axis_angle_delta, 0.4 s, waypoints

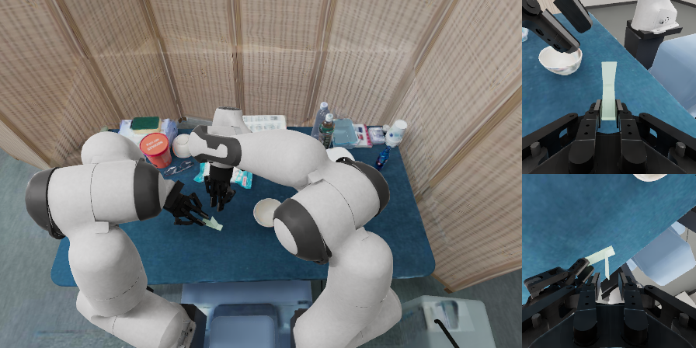R 358 108 191, -53 15 -83, -61 -75 26, 26. L 337 169 106, -27 -77 -57, -94 33 -1, 18. Camera -89 -47 1122, 52 1 -85, 3 -100 1

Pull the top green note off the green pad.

right position: -0.1 0.2 -0.2; rotation: 0.03 -0.95 -0.30 0.4; gripper: 2.6
left position: 0.5 -0.4 0.0; rotation: 0.00 0.02 -1.00 2.1; gripper: 0.0
